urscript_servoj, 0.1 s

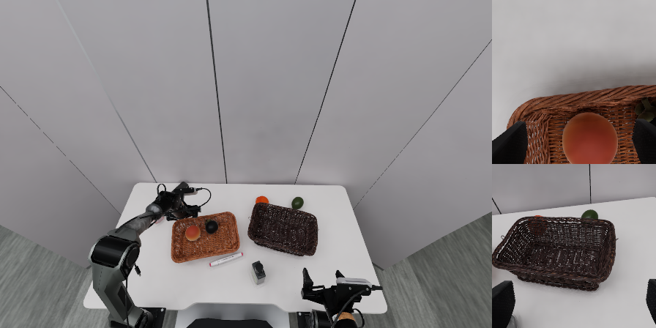R joints -7 -2 -28 7 59 -1, 116 -289 281, 89 3 -46, -2 -100 -10, 100. L joints -13 107 -71 0 47 -20, 387 223 122, 21 -3 -98, 12 -99 6, 82. Camera -64 -50 1000, 66 0 -75, 1 -100 1
servoj([-0.1279, -0.0263, -0.4861, 0.1297, 1.0359, -0.0095]) # right
rq_move(0) # right
servoj([-0.2234, 1.8717, -1.2460, -0.0010, 0.8210, -0.3534]) # left
rq_move(45) # left

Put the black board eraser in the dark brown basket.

servoj([-0.1162, 1.9310, -1.3766, -0.0993, 0.8640, -0.0643]) # left
rq_move(43) # left
